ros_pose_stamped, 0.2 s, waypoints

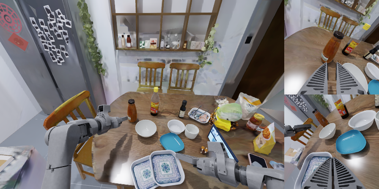R 370 -159 91, 56 63 -54, 32 -76 -56, 2. L 592 142 133, 74 -39 -55, -19 -91 38, 26. Base. Camera 51 27 671, 84 0 -55, 0 -100 0
right_pose: {position: {x: 0.3701, y: -0.1593, z: 0.0914}, orientation: {x: -0.876, y: -0.051, z: -0.339, w: 0.339}}
right_gripper: {position: 0.0018}
left_pose: {position: {x: 0.5919, y: 0.1425, z: 0.1335}, orientation: {x: 0.879, y: -0.006, z: 0.424, w: 0.217}}
left_gripper: {position: 0.0256}
base: {forward: 0.0000, left: 0.0000, turn_left: 0.000}

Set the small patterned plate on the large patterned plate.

right_pose: {position: {x: 0.3849, y: -0.0914, z: 0.0941}, orientation: {x: -0.869, y: -0.107, z: -0.318, w: 0.364}}
right_gripper: {position: 0.0000}
left_pose: {position: {x: 0.5918, y: 0.1425, z: 0.1333}, orientation: {x: 0.879, y: -0.006, z: 0.424, w: 0.217}}
